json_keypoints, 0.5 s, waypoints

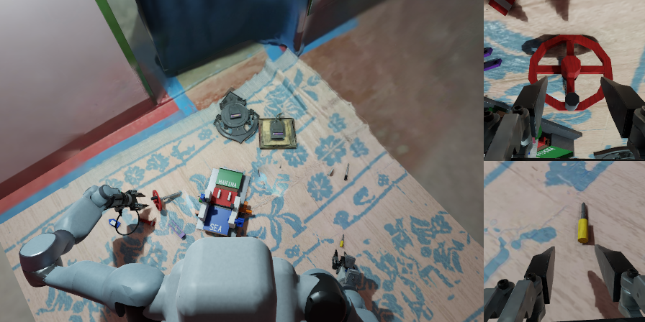R 152 -474 55, 68 -16 -72, -24 -97 -1, 39. L 380 434 112, 17 -35 -92, 90 44 0, 49. Camera 48 -24 1555, 35 0 -94, 0 -100 0
{"right": {"points": [70.8, -454.3, 141.6, 159.0, -445.7, 55.6, 144.7, -502.5, 55.1]}, "left": {"points": [359.2, 475.8, 222.7, 410.6, 449.3, 112.1, 349.2, 418.9, 112.1]}}

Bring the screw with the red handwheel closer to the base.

{"right": {"points": [68.5, -460.9, 138.5, 157.7, -455.7, 53.1, 142.1, -512.5, 53.6]}, "left": {"points": [359.4, 477.0, 221.8, 410.8, 449.9, 111.1, 347.9, 418.9, 111.7]}}
